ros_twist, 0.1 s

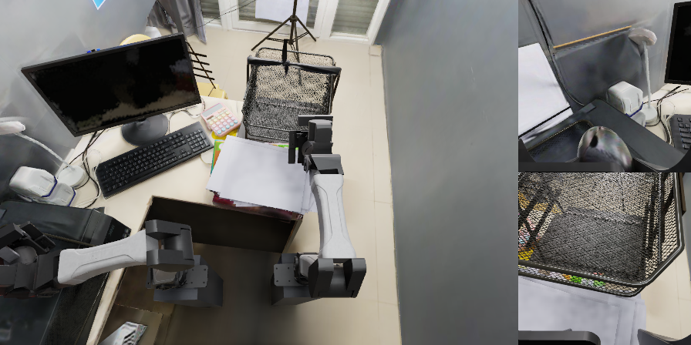R 334 -213 217, 73 0 -68, 0 -100 0, 74. L 62 547 260, 70 67 -24, 66 -74 -14, 58. Camera -121 -48 984, 46 -2 -89, -2 -100 1

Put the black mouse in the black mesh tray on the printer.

right_twist: {linear: {x: 0.000, y: 0.000, z: 0.000}, angular: {x: 0.00, y: 0.00, z: 0.00}}
right_gripper: {position: 0.074}
left_twist: {linear: {x: -0.120, y: -0.021, z: 0.007}, angular: {x: 0.01, y: -0.03, z: 0.48}}
left_gripper: {position: 0.018}
